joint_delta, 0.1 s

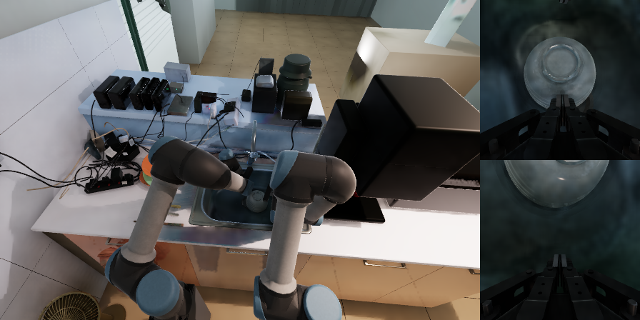R joints -186 -51 128 -181 -95 -78, 517 -192 -104, 23 -12 -97, 92 -31 25, 1. L joints -206 -43 99 -150 -118 82, 586 -11 -86, -15 -45 -88, -95 32 0, 1. Camera -122 6 973, 67 3 -74, 8 -100 2

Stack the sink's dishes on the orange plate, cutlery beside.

R510514479512507492499 L505496507489501484499
